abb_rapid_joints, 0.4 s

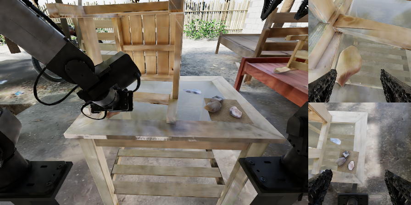R joints -14 77 99 -85 -6 -12, 273 -355 309, 45 1 -89, -1 -100 -1, 94. L joints -59 82 31 -13 -41 -53, 233 133 47, 73 5 -68, 6 -100 -1, 80. Camera -172 2 304, 85 0 -52, -1 -100 -1
T_ROB_R: MoveAbsJ [-13.6,77.1,98.8,-85.1,-6.3,-11.9], vmax, fine, tool0;
T_ROB_R: g_MoveTo 94.0;
T_ROB_L: MoveAbsJ [-59.1,81.9,30.6,-12.7,-41.3,-53.3], vmax, fine, tool0;
T_ROB_L: g_MoveTo 79.7;

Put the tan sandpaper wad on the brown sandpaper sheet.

T_ROB_L: MoveAbsJ [-57.3,78.6,28.2,-13.3,-43.6,-53.2], vmax, fine, tool0;
T_ROB_L: g_MoveTo 80.5;
